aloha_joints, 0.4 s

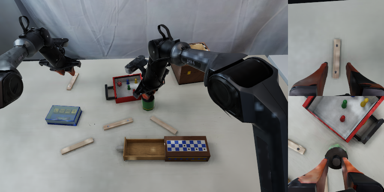R joints 29 124 -98 6 58 -21, 411 -52 77, 15 16 -98, 73 -69 -1, 21. L joints 8 141 -124 -5 60 9, 564 288 68, 33 -5 -94, -13 -99 1, 34. Camera -75 -37 592, 68 0 -73, -3 -100 -3
[0.146, 2.467, -2.164, -0.080, 1.045, 0.159, 0.34, 0.510, 2.164, -1.709, 0.113, 1.008, -0.363, 0.21]

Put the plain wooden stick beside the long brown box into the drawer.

[0.146, 2.467, -2.164, -0.080, 1.045, 0.159, 0.34, 0.521, 2.051, -1.618, 0.069, 1.116, -0.353, 0.21]
